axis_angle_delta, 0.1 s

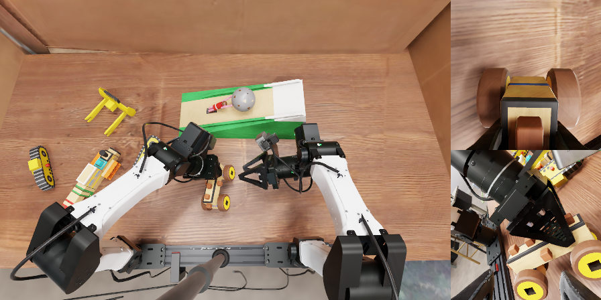R 217 -87 183, -1 92 -38, 67 -28 -69, 43. L 241 -2 97, 4 -48 -88, -10 -88 47, 31. Camera 53 -33 850, 33 0 -95, -1 -100 0

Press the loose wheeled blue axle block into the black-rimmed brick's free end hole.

right position: -0.3 -0.1 -0.5; rotation: 0.22 0.96 -0.20 2.5; gripper: 4.4
left position: 1.3 0.1 0.6; rotation: 0.59 -0.67 -0.45 14.3; gripper: 0.0
